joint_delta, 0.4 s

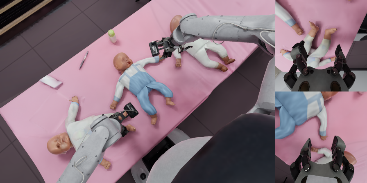R joints 36 -39 -62 -83 -19 -33 14, 498 -335 162, 28 31 -91, 92 -37 16, 71. L joints 29 -51 -15 -115 32 -19 -79, 311 80 138, 4 -18 -98, -100 -2 -3, 94. Camera 239 29 924, 20 -15 -97, -62 -79 0

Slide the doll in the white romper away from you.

R500500500500500500500501 L406548581492474337518501
